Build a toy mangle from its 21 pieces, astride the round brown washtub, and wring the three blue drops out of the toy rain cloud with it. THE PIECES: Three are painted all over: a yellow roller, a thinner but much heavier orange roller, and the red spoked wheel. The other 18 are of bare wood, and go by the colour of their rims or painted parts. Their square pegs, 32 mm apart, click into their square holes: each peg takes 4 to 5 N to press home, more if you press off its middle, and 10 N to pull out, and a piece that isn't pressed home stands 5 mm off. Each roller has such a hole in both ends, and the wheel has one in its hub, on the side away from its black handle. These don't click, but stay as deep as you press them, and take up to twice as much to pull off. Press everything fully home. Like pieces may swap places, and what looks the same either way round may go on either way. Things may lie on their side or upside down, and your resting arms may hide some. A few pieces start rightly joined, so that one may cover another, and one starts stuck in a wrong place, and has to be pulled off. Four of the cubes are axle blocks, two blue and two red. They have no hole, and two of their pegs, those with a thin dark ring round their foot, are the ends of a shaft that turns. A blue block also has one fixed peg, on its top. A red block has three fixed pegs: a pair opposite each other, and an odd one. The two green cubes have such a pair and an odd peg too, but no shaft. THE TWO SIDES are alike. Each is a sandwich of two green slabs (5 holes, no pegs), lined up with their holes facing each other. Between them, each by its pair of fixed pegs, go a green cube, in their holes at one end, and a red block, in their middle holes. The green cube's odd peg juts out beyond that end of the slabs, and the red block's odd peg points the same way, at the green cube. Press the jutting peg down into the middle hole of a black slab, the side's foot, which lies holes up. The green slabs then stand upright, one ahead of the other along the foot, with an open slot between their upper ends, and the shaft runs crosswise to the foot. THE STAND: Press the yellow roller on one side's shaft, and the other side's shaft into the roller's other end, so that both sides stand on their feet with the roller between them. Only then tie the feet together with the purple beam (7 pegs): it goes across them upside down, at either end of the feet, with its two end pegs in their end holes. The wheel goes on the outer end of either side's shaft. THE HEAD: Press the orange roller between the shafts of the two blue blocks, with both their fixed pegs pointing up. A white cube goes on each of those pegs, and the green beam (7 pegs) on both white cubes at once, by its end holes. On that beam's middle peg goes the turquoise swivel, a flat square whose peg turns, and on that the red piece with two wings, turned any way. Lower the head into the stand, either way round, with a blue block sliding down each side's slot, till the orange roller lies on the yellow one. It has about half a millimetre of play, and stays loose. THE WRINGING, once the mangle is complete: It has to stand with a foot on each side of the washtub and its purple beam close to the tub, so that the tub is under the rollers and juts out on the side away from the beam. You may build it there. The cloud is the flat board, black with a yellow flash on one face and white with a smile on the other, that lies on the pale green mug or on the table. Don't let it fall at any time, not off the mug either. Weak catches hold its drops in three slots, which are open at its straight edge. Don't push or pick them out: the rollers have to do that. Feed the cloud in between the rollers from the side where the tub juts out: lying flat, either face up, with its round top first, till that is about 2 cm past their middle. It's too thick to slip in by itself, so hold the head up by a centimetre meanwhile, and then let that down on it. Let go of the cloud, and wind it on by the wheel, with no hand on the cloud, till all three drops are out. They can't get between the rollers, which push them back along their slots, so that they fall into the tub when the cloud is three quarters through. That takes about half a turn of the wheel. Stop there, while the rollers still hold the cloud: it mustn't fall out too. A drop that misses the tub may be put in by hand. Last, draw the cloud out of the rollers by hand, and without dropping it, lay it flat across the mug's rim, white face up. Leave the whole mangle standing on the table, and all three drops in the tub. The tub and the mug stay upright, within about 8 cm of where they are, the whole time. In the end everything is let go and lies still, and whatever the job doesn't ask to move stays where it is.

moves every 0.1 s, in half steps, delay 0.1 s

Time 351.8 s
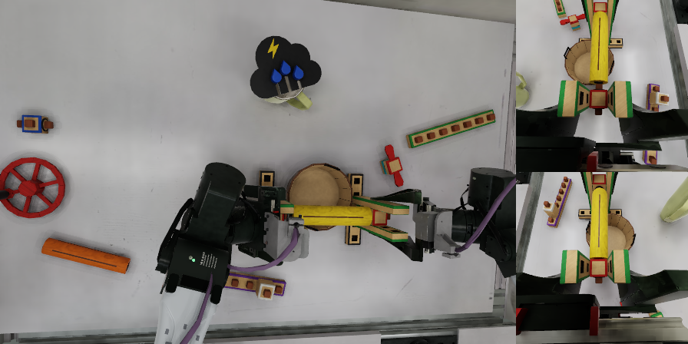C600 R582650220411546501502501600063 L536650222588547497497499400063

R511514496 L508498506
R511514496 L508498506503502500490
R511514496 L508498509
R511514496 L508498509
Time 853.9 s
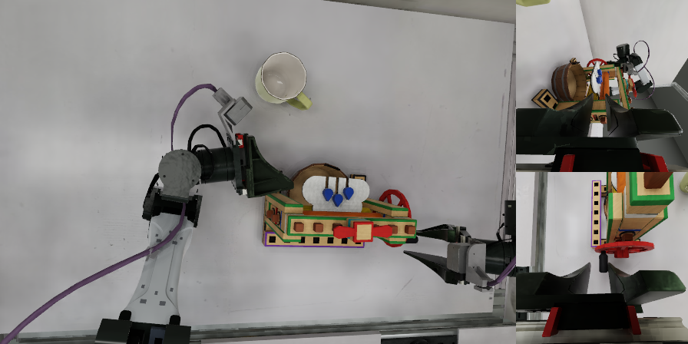C600 R599648206419558500503505600036 L537641240599503512505402483022

R495490516510504500500 L482496509520504514500
R499490514510504500500 L485494509521504515500
R499488514510502500500 L486496504520504514500
R500488513510502500500 L486496504521504515500
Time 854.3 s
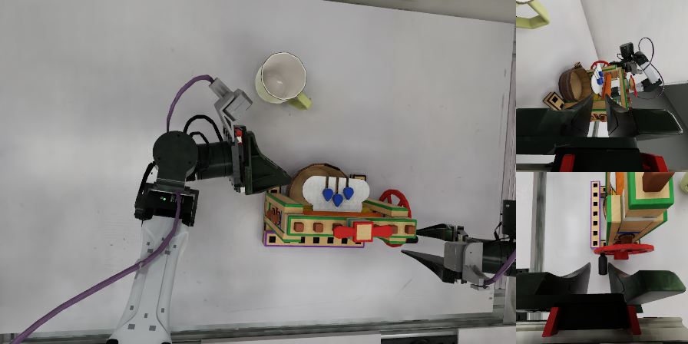C600 R598649207419558500504505600036 L535638243599508513511405471022

R500488513510502500500 L488494505523504516500
R500488513510502500500 L488492505526502516500
R500488513510502500500 L489492507526500516500
R500488513510500500500 L489498504520500514500
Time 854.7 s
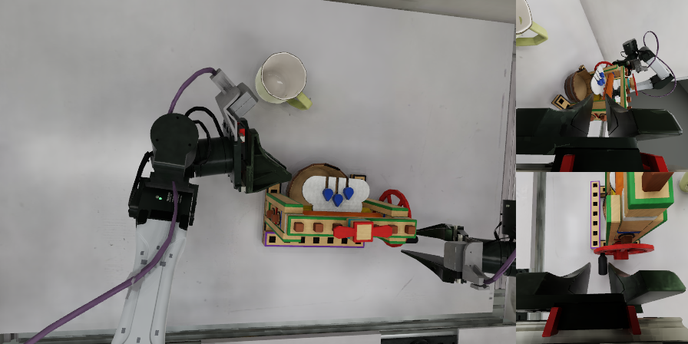C600 R598649207419558501504505600036 L535634245598512512517411458022

R500488513510500500500 L492502504517500514500
R500488513510500500500 L492502504515500513500
R500488513510500500500 L493500502517498514500
R500488513512500502500 L493500499512500510500
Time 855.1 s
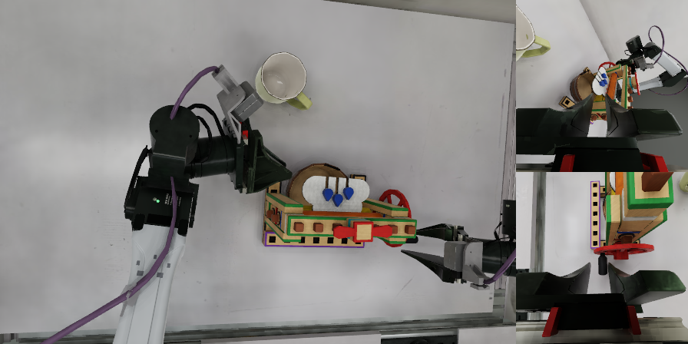C600 R598649207419558501505505600036 L534632246598516514521417448022

R500488513510500500500 L494498498511500509500
R498490512510500500500 L496500499511500509500
R500492510508500499500 L497504497508500506500
R500492510508500499500 L497504497506500505500
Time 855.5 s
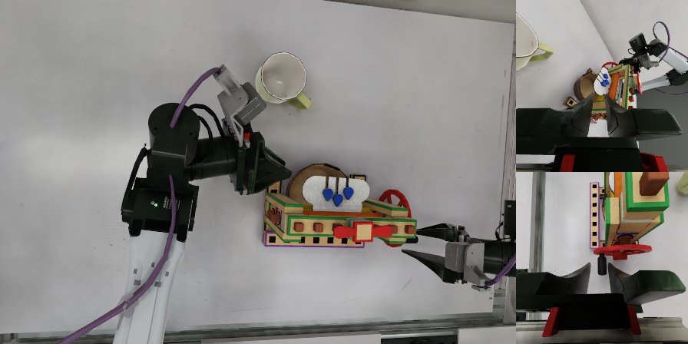C600 R598648207418558502505504600036 L534631246597519516524422443022

R501494508507500501500 L498504496
R501494508 L498504496
R499494507 L498504496
R502496507 L499506494
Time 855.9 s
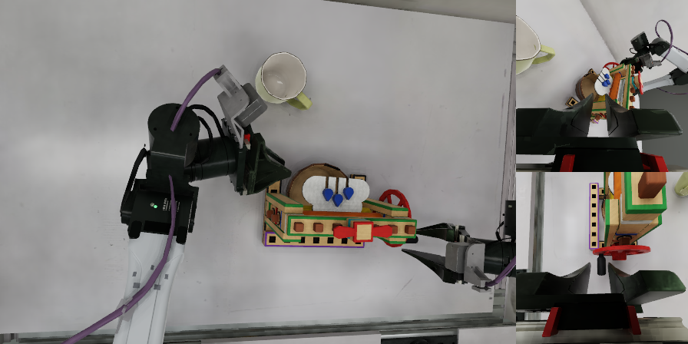C600 R598648207418558502504503600036 L533631247597519516525423441022

R502496507 L499504494
R502496507 L498504496
R502496507 L499504494
R502496507 L499504494
R502496507 L499504494
R501496506 L499504494
R499496504 L499504494
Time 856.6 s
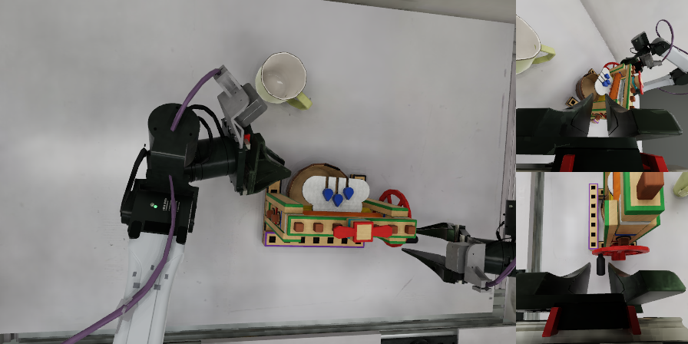C600 R598647208418558503504502600036 L533631247597519516525424441022

L498504496
L500502497
hold
hold
